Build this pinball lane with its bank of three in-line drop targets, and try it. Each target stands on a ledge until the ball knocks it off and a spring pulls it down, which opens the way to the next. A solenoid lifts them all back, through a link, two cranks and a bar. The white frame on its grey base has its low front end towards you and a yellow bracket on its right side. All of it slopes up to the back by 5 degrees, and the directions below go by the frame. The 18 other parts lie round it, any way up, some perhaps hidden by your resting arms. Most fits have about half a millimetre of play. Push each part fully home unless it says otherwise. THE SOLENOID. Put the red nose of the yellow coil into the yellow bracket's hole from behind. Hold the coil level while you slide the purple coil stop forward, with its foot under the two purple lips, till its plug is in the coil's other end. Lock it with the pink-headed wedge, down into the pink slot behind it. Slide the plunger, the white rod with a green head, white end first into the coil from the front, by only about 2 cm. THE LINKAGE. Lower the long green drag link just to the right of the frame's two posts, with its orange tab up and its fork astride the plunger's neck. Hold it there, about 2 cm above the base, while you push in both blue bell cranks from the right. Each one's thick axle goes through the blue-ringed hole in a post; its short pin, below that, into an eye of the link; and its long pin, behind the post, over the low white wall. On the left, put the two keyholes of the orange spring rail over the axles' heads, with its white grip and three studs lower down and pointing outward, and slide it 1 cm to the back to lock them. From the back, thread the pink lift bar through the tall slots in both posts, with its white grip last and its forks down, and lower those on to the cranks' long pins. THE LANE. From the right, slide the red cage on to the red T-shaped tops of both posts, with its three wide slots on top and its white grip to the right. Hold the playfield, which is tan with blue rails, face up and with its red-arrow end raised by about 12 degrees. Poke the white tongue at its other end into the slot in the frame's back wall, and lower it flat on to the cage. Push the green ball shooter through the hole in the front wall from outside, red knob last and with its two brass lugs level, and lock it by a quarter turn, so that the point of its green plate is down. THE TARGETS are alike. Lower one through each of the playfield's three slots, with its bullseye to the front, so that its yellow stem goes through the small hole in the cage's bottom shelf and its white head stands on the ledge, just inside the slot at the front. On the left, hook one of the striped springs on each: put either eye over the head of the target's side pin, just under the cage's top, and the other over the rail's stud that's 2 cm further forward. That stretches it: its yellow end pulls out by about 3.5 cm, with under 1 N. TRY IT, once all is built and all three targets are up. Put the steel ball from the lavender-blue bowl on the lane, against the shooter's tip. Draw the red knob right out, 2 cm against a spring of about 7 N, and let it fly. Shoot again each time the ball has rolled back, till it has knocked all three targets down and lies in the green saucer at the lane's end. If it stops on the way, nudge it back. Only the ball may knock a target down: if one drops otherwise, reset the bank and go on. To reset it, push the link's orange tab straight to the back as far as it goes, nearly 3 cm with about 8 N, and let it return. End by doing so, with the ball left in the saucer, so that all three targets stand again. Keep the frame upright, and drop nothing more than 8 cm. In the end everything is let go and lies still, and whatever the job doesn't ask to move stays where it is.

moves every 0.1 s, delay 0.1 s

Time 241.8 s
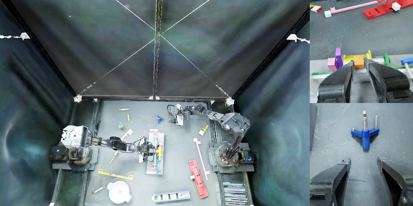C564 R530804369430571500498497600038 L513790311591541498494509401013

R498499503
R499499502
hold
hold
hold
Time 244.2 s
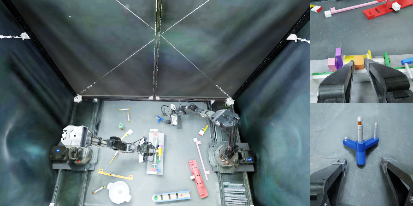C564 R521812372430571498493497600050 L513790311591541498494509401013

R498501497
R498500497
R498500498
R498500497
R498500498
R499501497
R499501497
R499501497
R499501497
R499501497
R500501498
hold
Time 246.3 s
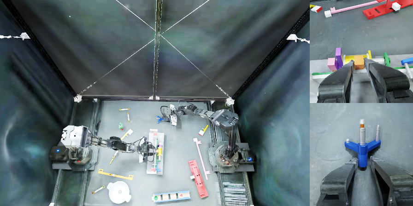C564 R521812371430571498493496600016 L513790311591541498494509401013

R500500499500500500488
R500499500500500500488
R500500499500500500488
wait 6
R500493500
R500486500
R501475500500500499490
R501467500
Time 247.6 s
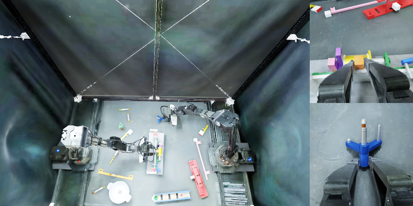C564 R521810370431572497493498600013 L513790311591541498494509401013

R507471501503500493490
R512479501505501488490
R515487502507501485490
R515490502508500484490
R516491504508500484490
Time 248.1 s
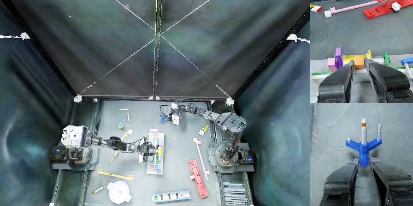C564 R527804369443582499495497600013 L513790311591541498494509401013

R517491504509500483490
R519491504509501482490
R519490504509501481490
R520490505509501480490
R521490505509501479490
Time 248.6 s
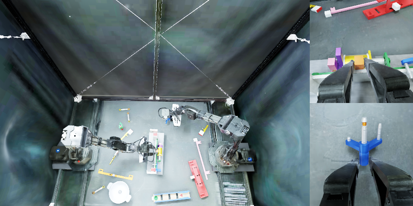C564 R537804368469595508496491599013 L513790311591541498494509401013

R521489505509501479490
R521490504508501479490
R521490504508502480490
R521492504508502479490
R522494504508502479490
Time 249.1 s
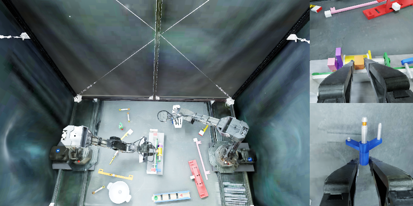C564 R548801367502598517494483598013 L513790311591541498494509401013

R521495503507502478490
R521495503507503478490
R521495502507503478490
R522494502508503479490
R520495503507502480490
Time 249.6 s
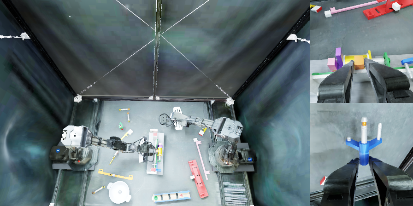C564 R559799366534590525491477597013 L513790311591541498494509401013

R513496503505501486490
R510496504505501489490
R509497504505502490490
R508497503505502490490
R505497504504501493490
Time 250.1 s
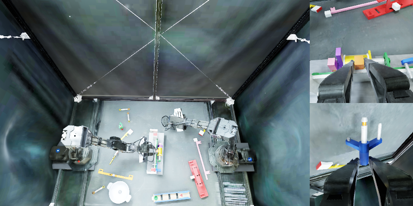C564 R566798366555579529488473596013 L513790311591541498494509401013

R504497504503500495490
R504497504503501495490
R504498504504501494490
R504498503504501494490
R504498503504500494490
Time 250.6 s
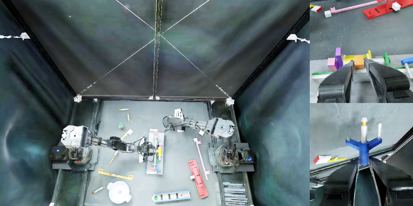C564 R569798365561574530487472595013 L513790311591541498494509401013

R503498504503500496490
R501499504502500498490
R500499504
R500499504
R499499504
R499499504
R499499504
R499499504
R499499504
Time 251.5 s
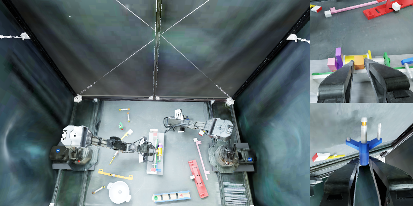C564 R570797366564570531486471595013 L513790311591541498494509401013

R500499502
hold
R500499502
R500499502
hold
R500499502
R499500502
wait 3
R501504502
R501507501500500499490
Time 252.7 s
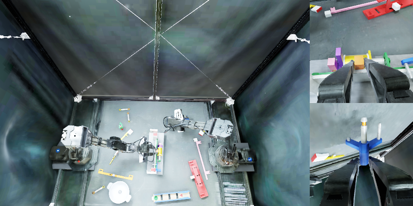C564 R569797366564570532486470594013 L513790311591541498494509401013

R501509500
R501509500500500498490
R502508500
R501508500
R501508500
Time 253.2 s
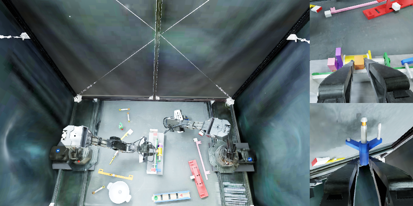C564 R570800366565569532485471594013 L513790311591541498494509401013

R501508499
R501505499
R501503499
R502502499
R502501500
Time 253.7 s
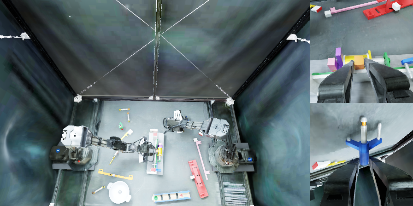C564 R569802366565569532485470594013 L513790311591541498494509401013

R502501500
R501501499
R502502499
R502501499
R501501499
R502501499
R502501499
R502501499
R502501499
R501501499
R501501499
R502501499
R502501499
R501501499
R502501499
R502501499
R502501499
R501501499
R502501499
R502501499
R502501499
R502501498
R502501498
R502501499
R502501499
R502501499
R501501498
R501501498
R501501499
R501501499
R502501499
hold
R500500499500500500520
R500500499500501500520
R500500499500500500516
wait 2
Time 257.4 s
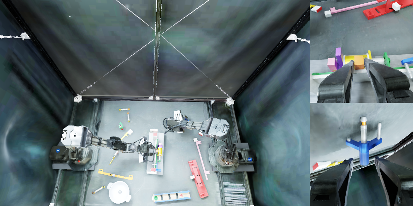C564 R570803366565569532486471594032 L513790311591541498494509401013

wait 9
R499499500499499504500
R498498500498498509500
R497496500498496515500
R497495500497495519500
R499496501497494521500
